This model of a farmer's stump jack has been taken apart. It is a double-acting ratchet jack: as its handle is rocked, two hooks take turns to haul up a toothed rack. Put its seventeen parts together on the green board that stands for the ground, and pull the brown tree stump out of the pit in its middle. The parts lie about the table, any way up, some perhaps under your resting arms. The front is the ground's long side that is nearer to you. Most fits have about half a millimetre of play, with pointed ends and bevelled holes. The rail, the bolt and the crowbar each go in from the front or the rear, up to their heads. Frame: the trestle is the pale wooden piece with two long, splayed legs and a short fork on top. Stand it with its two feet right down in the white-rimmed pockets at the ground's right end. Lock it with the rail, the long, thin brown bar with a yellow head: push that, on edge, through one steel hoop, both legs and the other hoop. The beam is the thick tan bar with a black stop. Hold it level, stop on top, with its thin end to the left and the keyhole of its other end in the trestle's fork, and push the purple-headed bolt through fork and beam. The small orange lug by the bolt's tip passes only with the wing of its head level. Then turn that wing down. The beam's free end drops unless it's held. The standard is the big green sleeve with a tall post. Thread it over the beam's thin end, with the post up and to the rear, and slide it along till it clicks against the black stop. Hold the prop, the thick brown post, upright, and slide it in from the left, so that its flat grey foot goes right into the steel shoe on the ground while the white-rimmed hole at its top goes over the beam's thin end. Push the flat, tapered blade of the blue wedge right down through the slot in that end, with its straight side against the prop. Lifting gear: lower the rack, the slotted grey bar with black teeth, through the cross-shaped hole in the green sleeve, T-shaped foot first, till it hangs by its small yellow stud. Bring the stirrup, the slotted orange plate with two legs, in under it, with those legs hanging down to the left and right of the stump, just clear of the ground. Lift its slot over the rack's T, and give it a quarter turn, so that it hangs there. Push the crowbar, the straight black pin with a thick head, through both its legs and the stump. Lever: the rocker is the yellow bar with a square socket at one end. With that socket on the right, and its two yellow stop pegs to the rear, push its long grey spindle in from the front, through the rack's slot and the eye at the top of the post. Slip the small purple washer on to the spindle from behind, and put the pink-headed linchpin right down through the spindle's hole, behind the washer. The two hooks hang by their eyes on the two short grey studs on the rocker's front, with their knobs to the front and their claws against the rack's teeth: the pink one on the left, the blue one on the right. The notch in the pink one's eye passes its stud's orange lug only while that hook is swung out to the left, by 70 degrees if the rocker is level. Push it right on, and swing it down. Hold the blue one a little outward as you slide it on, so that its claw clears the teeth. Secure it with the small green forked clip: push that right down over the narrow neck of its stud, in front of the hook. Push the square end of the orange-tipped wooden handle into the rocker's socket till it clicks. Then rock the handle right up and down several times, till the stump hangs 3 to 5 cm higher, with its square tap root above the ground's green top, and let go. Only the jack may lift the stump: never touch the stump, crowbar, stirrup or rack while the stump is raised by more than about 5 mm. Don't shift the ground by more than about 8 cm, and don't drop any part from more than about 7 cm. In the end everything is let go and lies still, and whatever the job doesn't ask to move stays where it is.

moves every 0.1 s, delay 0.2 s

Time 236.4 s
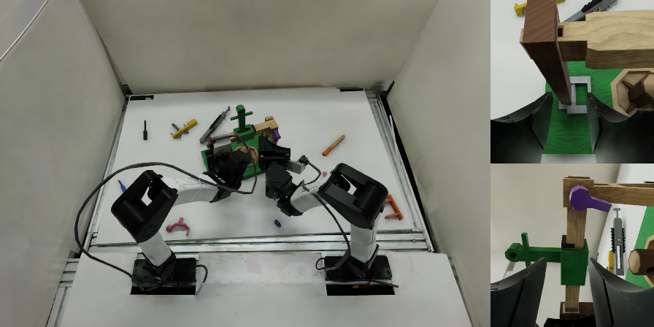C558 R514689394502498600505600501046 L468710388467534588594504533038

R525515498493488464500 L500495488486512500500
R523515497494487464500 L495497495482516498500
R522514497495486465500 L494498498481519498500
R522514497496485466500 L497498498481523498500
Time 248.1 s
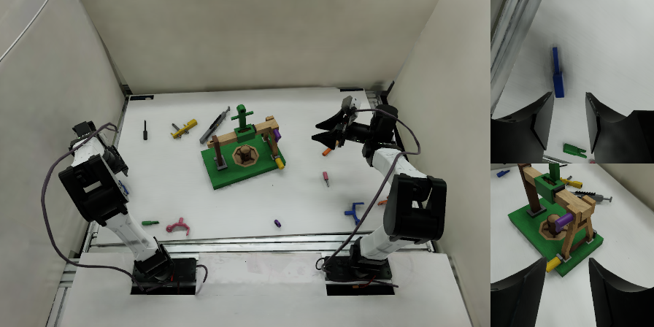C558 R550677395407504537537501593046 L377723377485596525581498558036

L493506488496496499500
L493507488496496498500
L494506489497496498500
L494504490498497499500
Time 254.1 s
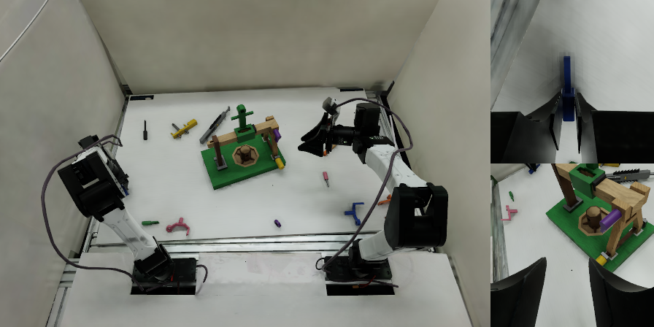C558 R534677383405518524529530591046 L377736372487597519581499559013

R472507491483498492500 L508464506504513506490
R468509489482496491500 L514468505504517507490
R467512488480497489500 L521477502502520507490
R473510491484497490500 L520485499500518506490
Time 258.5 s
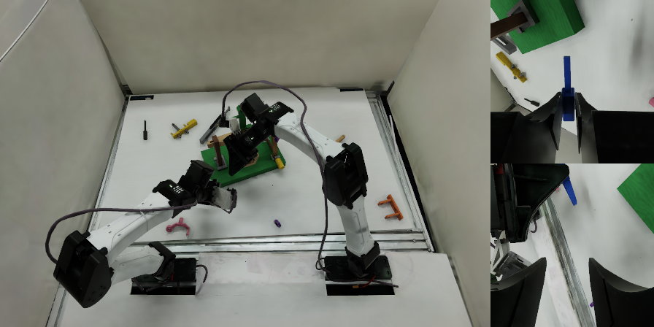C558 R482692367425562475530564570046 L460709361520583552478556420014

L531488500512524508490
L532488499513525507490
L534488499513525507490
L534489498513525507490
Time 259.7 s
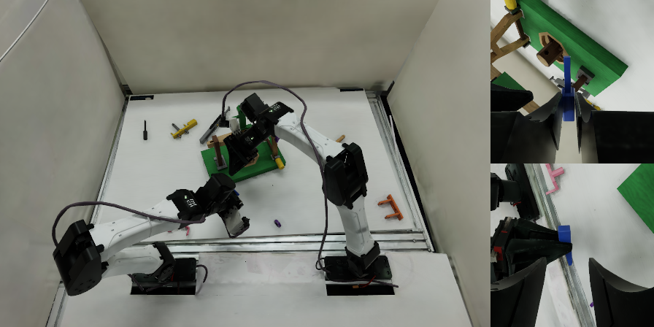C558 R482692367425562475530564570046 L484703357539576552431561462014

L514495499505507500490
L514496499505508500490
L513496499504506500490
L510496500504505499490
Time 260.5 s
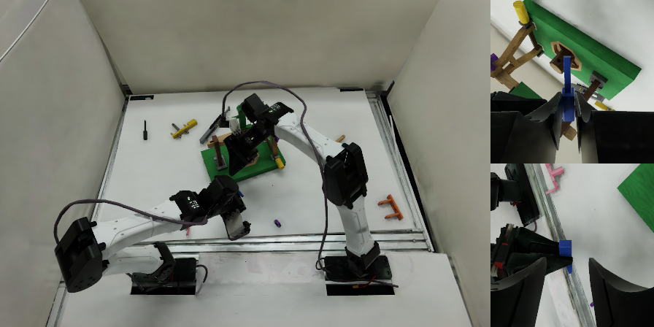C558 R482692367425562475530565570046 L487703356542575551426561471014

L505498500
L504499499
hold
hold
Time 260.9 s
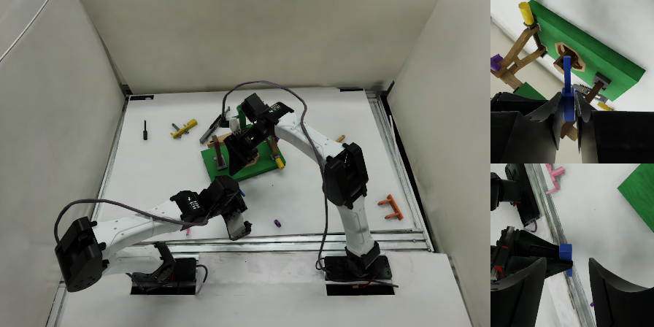C558 R482692367425562475530564570046 L489702356544574552427562472014

hold
L499502500
L499502500
L498502500
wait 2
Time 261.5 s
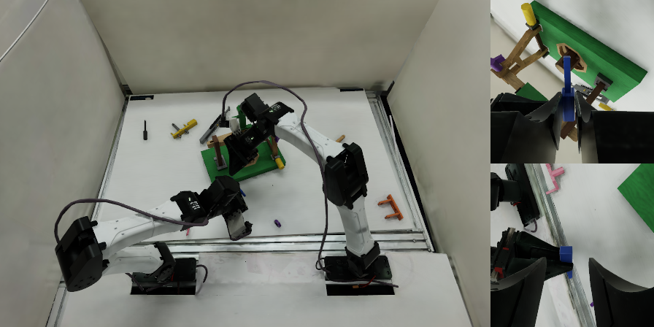C558 R482692367425562475530564570046 L489702356544574551427563473014

hold
hold
R498502499501500501482
R497503498501500501482
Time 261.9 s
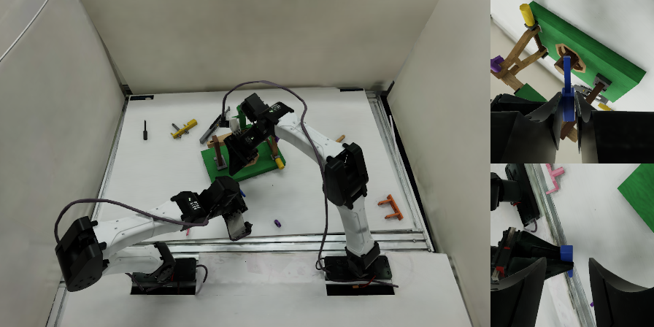C558 R482692367425562475530564570046 L489702356544574551427562472014

R496505497502500501486
R494504497503500502500
R492504497503500502500
R490505496503500502500
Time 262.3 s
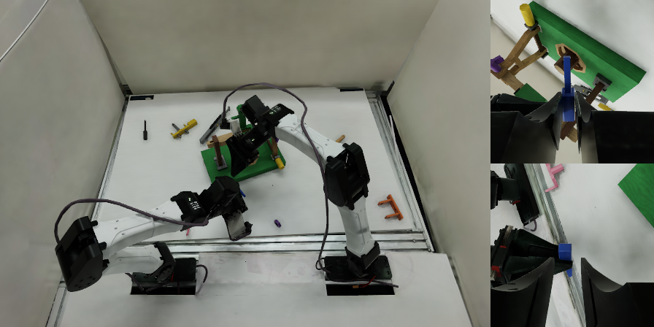C558 R483694366426562475531565569029 L489702356544574551427562472014

R488505497503499501500
R489506496
R489507497
R490509497
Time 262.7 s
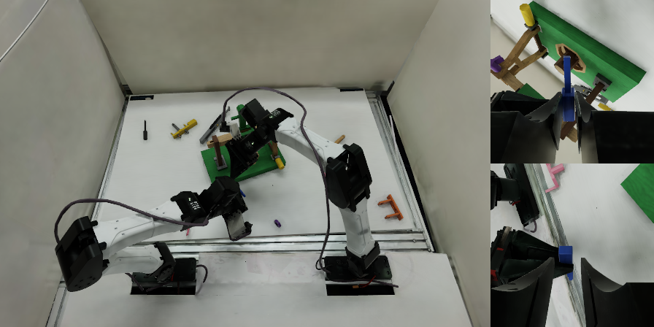C558 R482695364425561475530565570029 L489702356544574551427562472014

R492510497
R492508497
R493506498
R494503499
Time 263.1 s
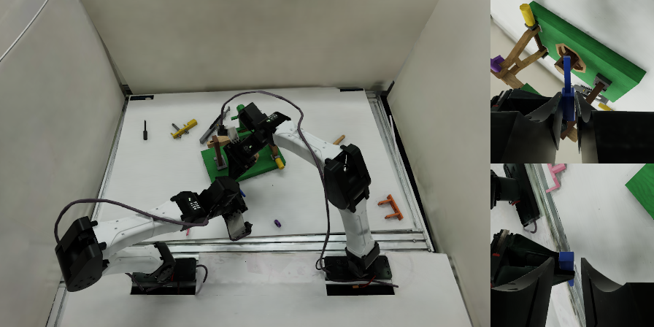C558 R480698363425561474530566569029 L489702356544574551427562473014

R495502500
R495502500
R496502500
R496502500
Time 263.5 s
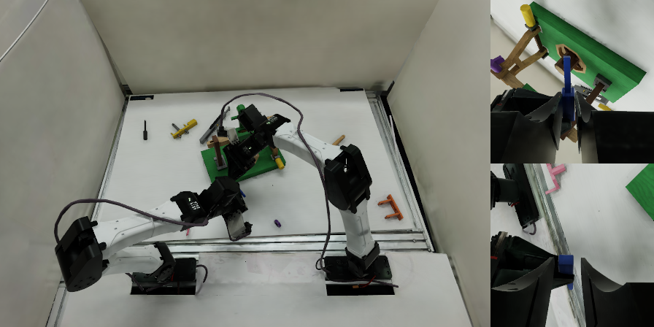C558 R480698363425561475530565570029 L489702356544574551427563473013

R496502500
R497501500
R499501501
hold
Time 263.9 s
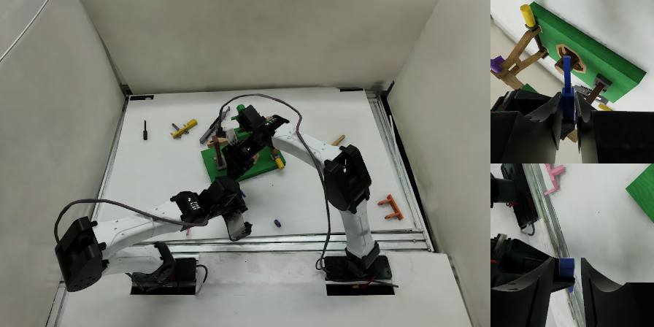C558 R479698362425562476530564571028 L489702356544574551427563473013

hold
hold
R500500501499500500472
R500500501499500500472
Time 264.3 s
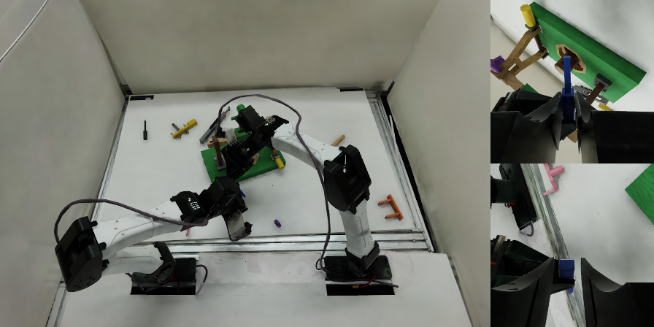C558 R479699362425562476530563571028 L489702356544574551427563473013

R500500501499500500482
R500500501499500500485
R500500500499500500485
R500500500499500500485
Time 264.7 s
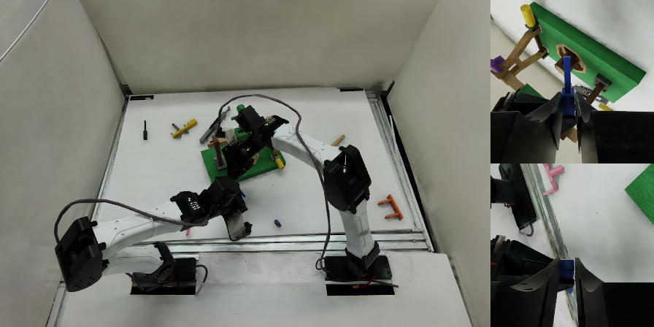C558 R479699362425562476530563571016 L489702356544574551427563473013

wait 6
L500500500500500500514
L500500501500500500509
L497502500499499501508
L495504499498498502500
L492501493498498503500
L489498487498497504500
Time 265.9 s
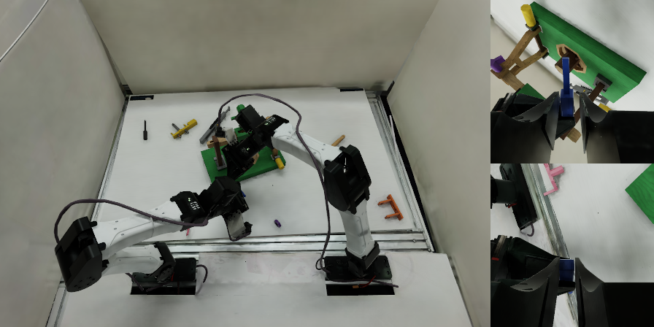C558 R479698362425562476530563571016 L489702356544574551427562473022

R499503503502501500490 L491488480498497500500
R499505508505502499490 L493481474497497497500
R498505514511504498490 L491480480494492491500
R496505520517506497490 L490481489492487487500
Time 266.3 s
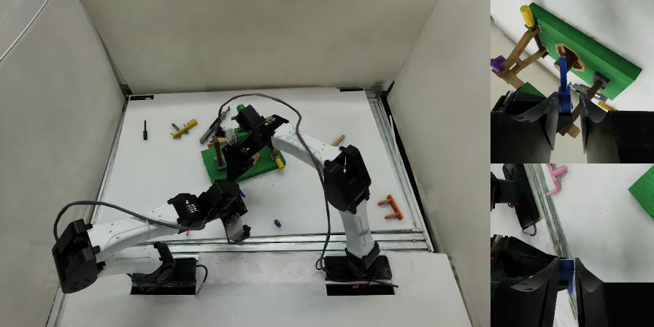C558 R479698362425561475530565570016 L488700351544574551426562473022

R495502525523508497490 L488485498490483483500
R494498526527509497490 L489489502488481482500
R493490525530510498490 L490489504488481480500
R492479526532511499490 L492490504487481479500
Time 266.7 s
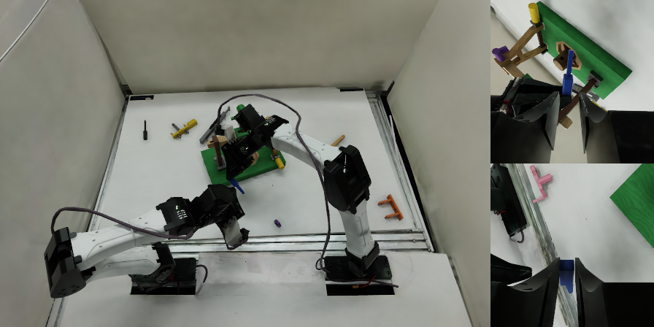C558 R478701367426566487535554576016 L485696348548571551438569463022

R492471529533513501490 L494491503487483477500
R493467531533514502490 L494491503487483476500
R494466532532516503490 L495491503487484476500
R495464532531517504490 L496493502487485476500
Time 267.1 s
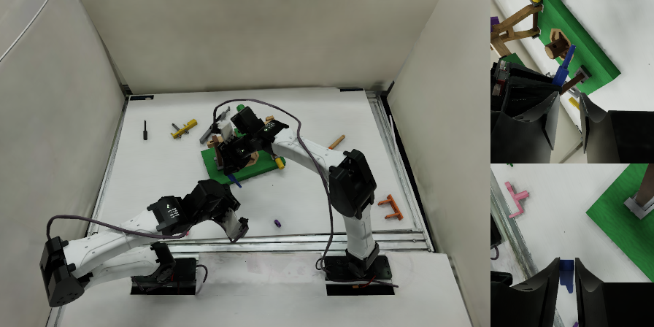C558 R476696372427568509542534584016 L481693350551567554459574447022

R495460531531518505490 L497495502487485476500
R496455530530519506490 L497496502487486475500
R497449529530521508490 L497495503488486475500
R498446528529522509490 L497494503488486474500
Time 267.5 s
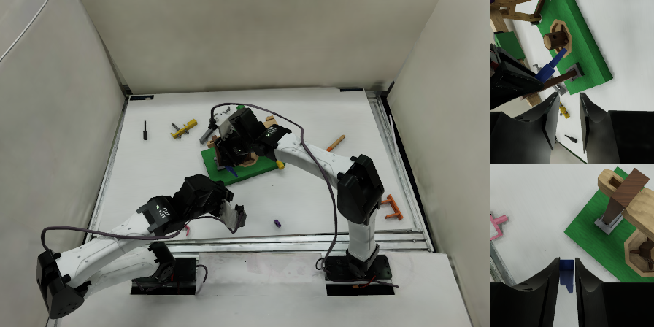C558 R474689378428562532551515585016 L477691351555562556483574435022

R501444527529523511490 L498492503489487474500
R502442526528523512490 L499492503489488473500
R504441524527524514490 L499491504489488473500
R504439522526525516490 L499491504489489472500
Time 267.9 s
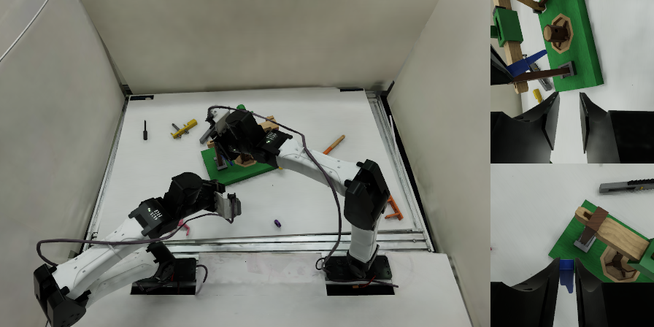C558 R472678383432548555562499578016 L474689353559555560508569429022

R505439520524526518490 L499491504490489472500
R506440518523527519490 L499493504489490472500
R506444518522527521490 L499491504490491472500
R507448517521527522490 L499489505491492472500
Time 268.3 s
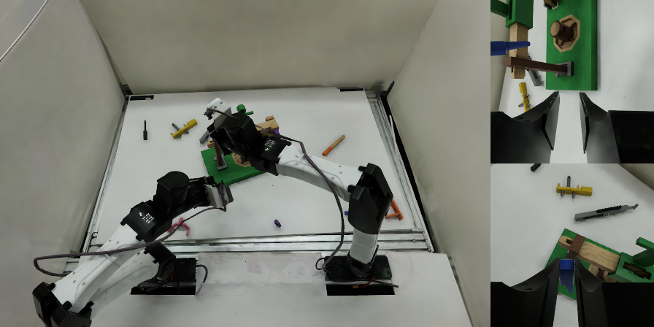C558 R471667387439530573575492566016 L470687354562545564533559427022

R502463517518525521490 L499487505492493471500
R497478518515524520490 L499486504492493471500
R490498519511520516490 L498484504493494470500
R486515520507517512490 L498482504493495470500
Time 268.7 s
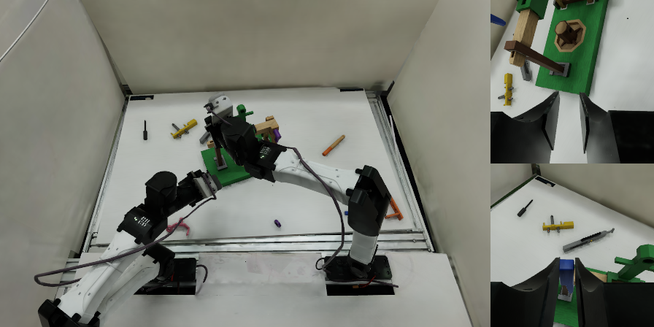C558 R470655390450507586586496551016 L466686356563536569554543428022

R492511514505513509490 L501485502495498477500
R495501511505511510490 L502485502496499477500
R496491509506509511490 L501485501496499476500
R497485507506508511490 L500488501497499480500
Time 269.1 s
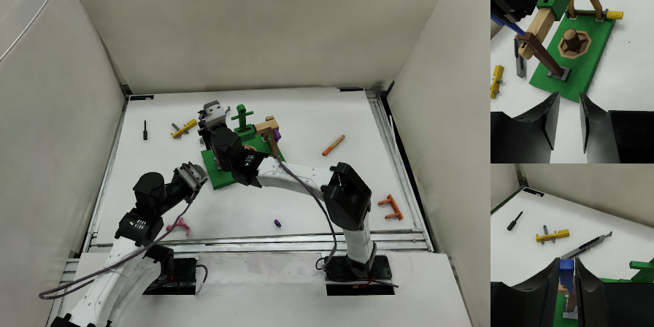C558 R466666395458504591591496542016 L464683358564526572568526431022

R498495505504507508490 L497488502498499482500
R502502503502506505490 L500488501499500484500
R503504501502505504490 L497490502499499485500
R504505501502505504490 L497491503499499487500
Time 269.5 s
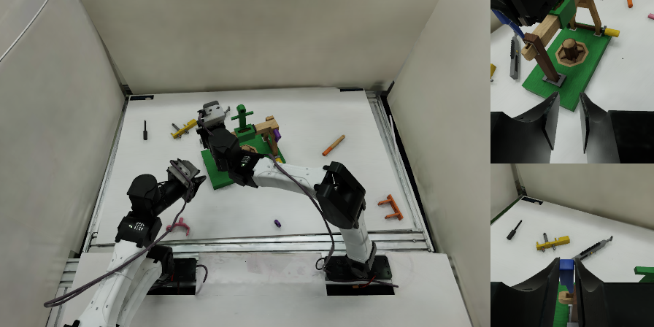C558 R464665397460500592592500540016 L461681359564517575574513434022

R504506501501505503490 L500492501499501490500
R504508501501505502490 L499494502499501492500
R505509501501505502490 L498496502499500492500
R505509501501505502490 L495499503499499493500
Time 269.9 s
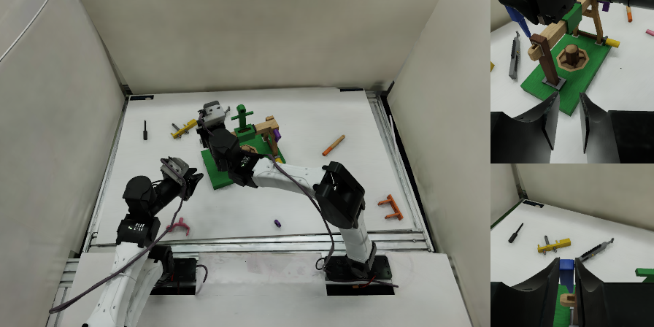C558 R464664397460498592592501540016 L459680359563513577577505436022

R505509500500505502490 L496500503499499493500
R505508501500505501490 L498498501500500494500
R504507500500505501490 L501497500500501496500
R502504500500503501490 L502496499501502497500
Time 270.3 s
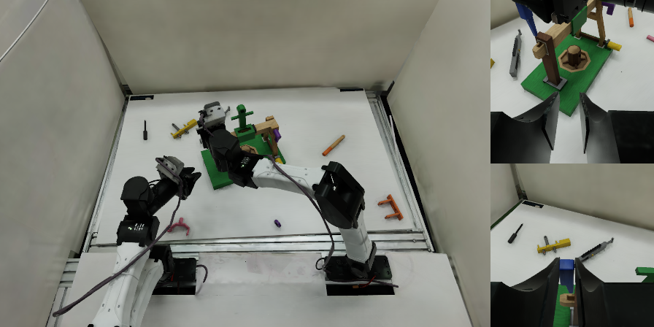C558 R465665397461498592592501539016 L457681360561511578579501439022

R501502499 L502496500501501497500
L502496500
R500498499 L502497500
L502498500
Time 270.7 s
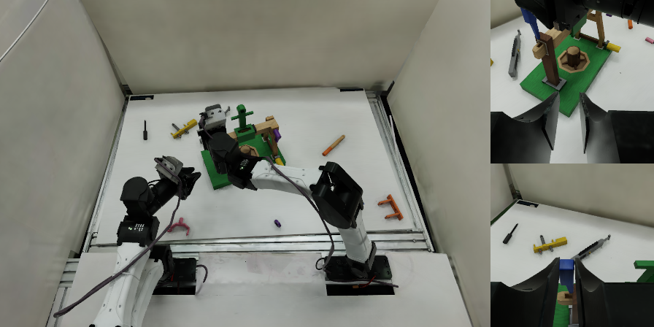C558 R466667397464497593593502536016 L457680360561510578579500438022

hold
hold
hold
hold
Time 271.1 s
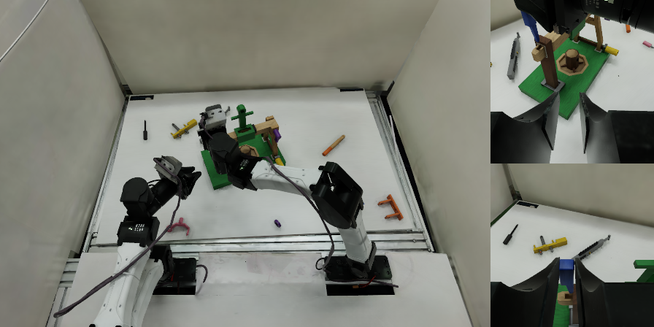C558 R466667397464497593593502536016 L458680360562509578578499438022

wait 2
R499501499501500499490
R499504498
R498506497501500498490
R498508497
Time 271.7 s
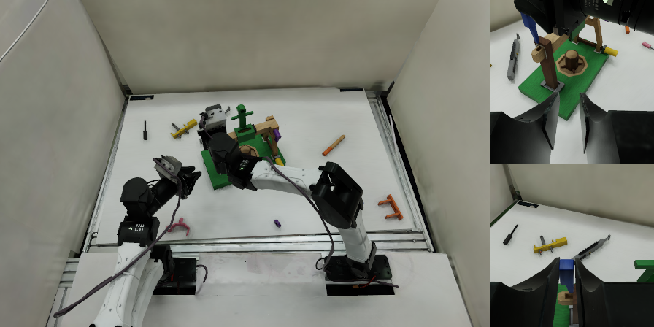C558 R465667397464497593593502536016 L458680360562508578578499438022

R499506499
R500505501
R501504502
R501505502
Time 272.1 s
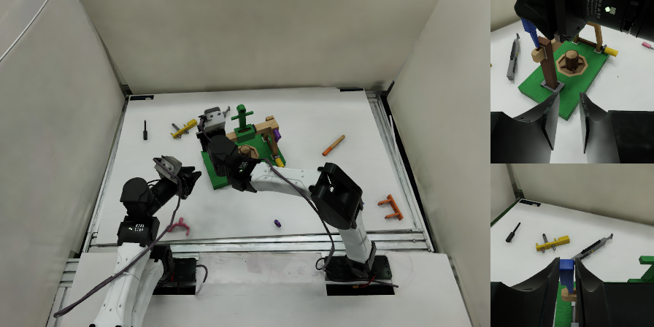C558 R464668395463497593593502537016 L458680360562508578578499438022

R501505502
R501505502
R501505502
R501505502
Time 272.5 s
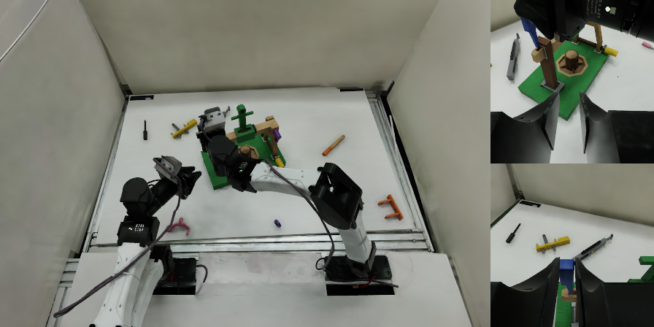C558 R464668396464497593593502536016 L458680360562508578578499438022

R501502501
hold
hold
hold
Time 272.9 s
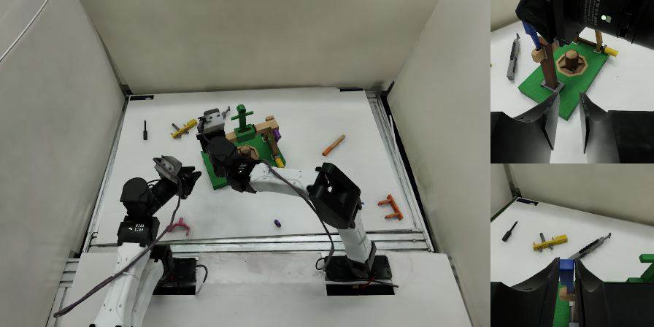C558 R465669396464497593593500536016 L458680360562508578578499438022

R500500500
R500502500
hold
R500502500501500501490
R500507501
R501512501
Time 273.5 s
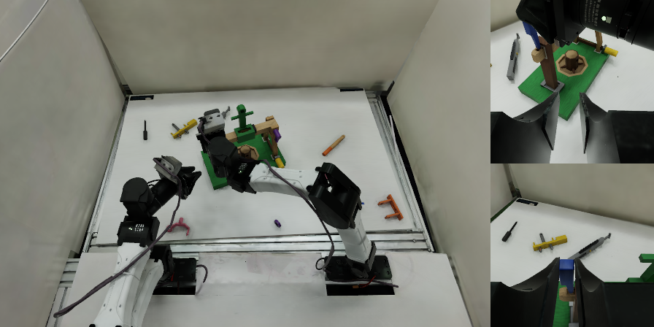C558 R465669396464497593593501536016 L458680360562508578578499438022

R501516502
R501518503
R501513503
R502510503499500500490
